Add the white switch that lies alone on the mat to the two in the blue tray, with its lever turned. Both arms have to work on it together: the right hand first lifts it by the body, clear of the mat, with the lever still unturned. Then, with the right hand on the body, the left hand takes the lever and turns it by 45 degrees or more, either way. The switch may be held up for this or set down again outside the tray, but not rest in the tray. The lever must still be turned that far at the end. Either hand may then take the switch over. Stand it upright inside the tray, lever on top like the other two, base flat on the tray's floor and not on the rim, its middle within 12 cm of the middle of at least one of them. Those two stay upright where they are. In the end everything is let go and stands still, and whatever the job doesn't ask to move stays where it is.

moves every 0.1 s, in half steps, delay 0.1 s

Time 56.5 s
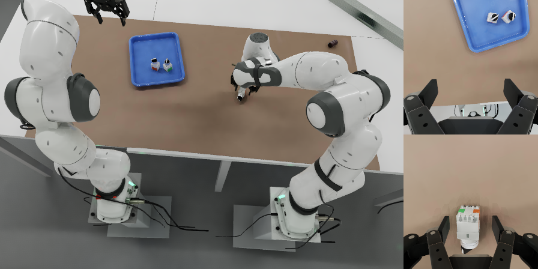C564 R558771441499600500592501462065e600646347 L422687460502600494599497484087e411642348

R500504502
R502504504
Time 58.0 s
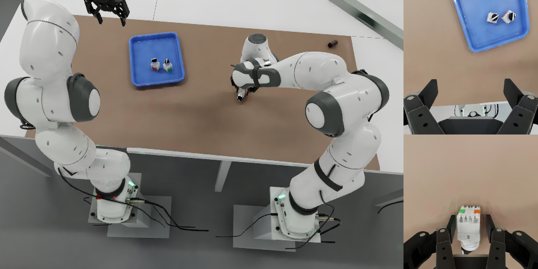C564 R558772441500600501592501462040e600646347 L422687460502600494599497484087e411642348

R500498502500500500467
R500498502500500500467
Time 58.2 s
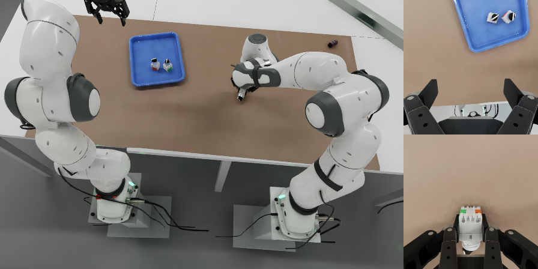C564 R558772441500600501592501462033e600646347 L422687460502600494599497484087e411642348

R500498500500500500468
hold
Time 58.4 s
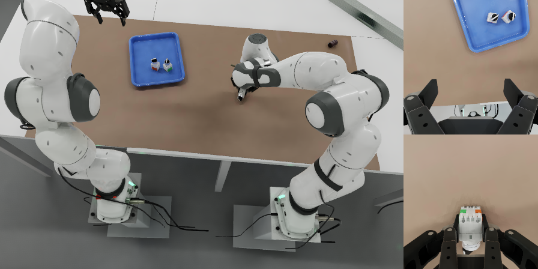C564 R558771441500600501592501462033e600646347 L422687460502600494599497484087e411642348

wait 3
R500486500498502502490
R498472500
R494450501487510513490
R490432499478516524490
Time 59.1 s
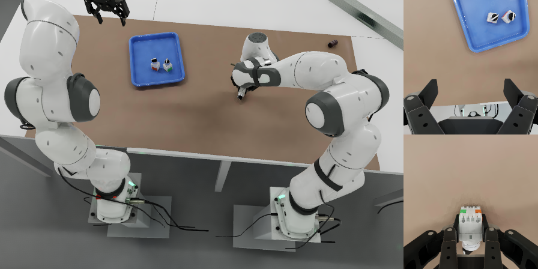C564 R558770442499600501592501461033e600646347 L422687460502600494599497484087e411642348

R482420500471522537490
R476416506470522543490
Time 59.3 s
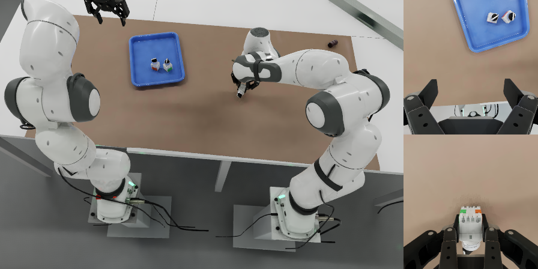C564 R557766442494600496590503456033e600646347 L422687460502600494599497484087e411642348

R469420511468522545490 L510502501500502500460
R459426514468520545490 L520506502500504500460
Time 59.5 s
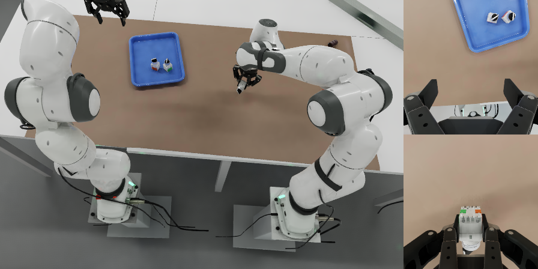C564 R556760443484598489586508449033e602646347 L422687460502600494599497484086e411642348

R448434519468520547490 L545512504502508500460
R438444526468520547490 L565518508502512500468
